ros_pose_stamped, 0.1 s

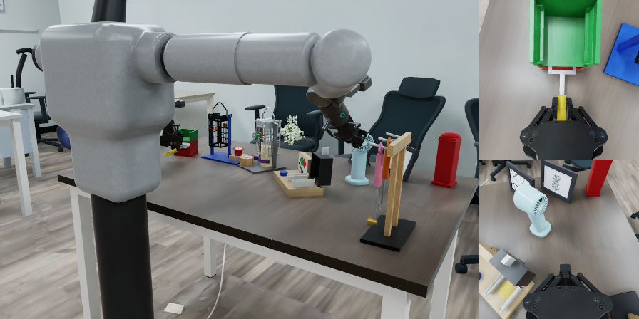R 483 -407 167, 75 -11 -65, -16 -99 -1, 0. L 525 330 48, 45 13 -88, 29 -96 0, 14. Camera -606 -781 417, 79 56 -26, 58 -81 0
right_pose: {position: {x: 0.4834, y: -0.4066, z: 0.1667}, orientation: {x: 0.906, y: -0.074, z: 0.416, w: 0.027}}
right_gripper: {position: 0.0000}
left_pose: {position: {x: 0.5248, y: 0.3296, z: 0.0477}, orientation: {x: -0.960, y: -0.143, z: -0.238, w: 0.034}}
left_gripper: {position: 0.0138}

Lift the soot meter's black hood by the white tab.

right_pose: {position: {x: 0.4834, y: -0.4068, z: 0.1666}, orientation: {x: 0.906, y: -0.074, z: 0.415, w: 0.027}}
left_pose: {position: {x: 0.5239, y: 0.3301, z: 0.0406}, orientation: {x: -0.960, y: -0.143, z: -0.238, w: 0.034}}
left_gripper: {position: 0.0000}
